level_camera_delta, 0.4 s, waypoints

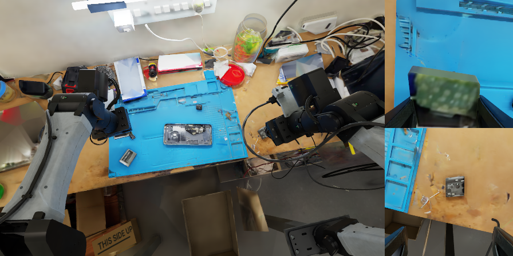R 250 576 196, -10 97 22, 91 0 42, 76. L -224 621 209, 2 99 16, 96 -7 29, 53. Camera 712, 0 95 32, 100 0 0

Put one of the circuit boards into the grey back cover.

R500500500499499500499 L612521511494521498493
